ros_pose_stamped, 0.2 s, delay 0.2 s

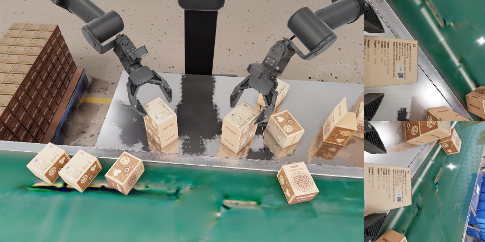R 419 -113 128, 61 56 -56, 68 -74 0, 95. L 411 169 119, 43 -38 -82, -65 -76 2, 95. Camera 1001 39 859, -60 -7 -80, -10 99 -2
right_pose: {position: {x: 0.4192, y: -0.1127, z: 0.1276}, orientation: {x: -0.824, y: -0.320, z: -0.435, w: 0.172}}
right_gripper: {position: 0.0952}
left_pose: {position: {x: 0.4115, y: 0.1695, z: 0.1191}, orientation: {x: 0.896, y: -0.327, z: 0.279, w: 0.111}}
left_gripper: {position: 0.0953}

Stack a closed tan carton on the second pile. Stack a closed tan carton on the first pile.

right_pose: {position: {x: 0.4462, y: -0.1663, z: 0.1819}, orientation: {x: -0.858, y: -0.213, z: -0.453, w: 0.111}}
right_gripper: {position: 0.1000}
left_pose: {position: {x: 0.3651, y: 0.2059, z: 0.1535}, orientation: {x: 0.903, y: -0.319, z: 0.271, w: 0.099}}
left_gripper: {position: 0.1003}
